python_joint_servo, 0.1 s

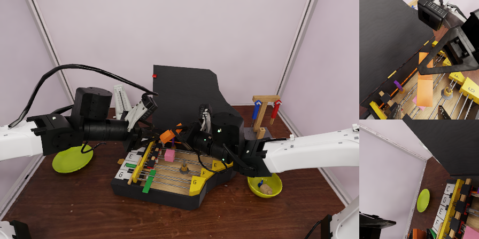R joints 59 90 52 28 10 63, 279 -1 235, 66 73 -17, 26 -43 -86, 11. L joints -48 75 59 -10 14 14, 256 66 253, 41 -80 -43, -91 -41 -10, 40. Camera -163 -8 630, 78 -1 -62, -2 -100 -1
right.servo_j([1.028, 1.571, 0.916, 0.485, 0.182, 1.102])
right.gripper.move(0.011)
left.servo_j([-0.829, 1.315, 1.033, -0.175, 0.245, 0.239])
left.gripper.move(0.040)

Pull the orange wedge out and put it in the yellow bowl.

right.servo_j([0.996, 1.497, 0.884, 0.389, 0.134, 1.123])
right.gripper.move(0.000)
left.servo_j([-0.753, 1.253, 1.006, -0.314, 0.371, 0.208])
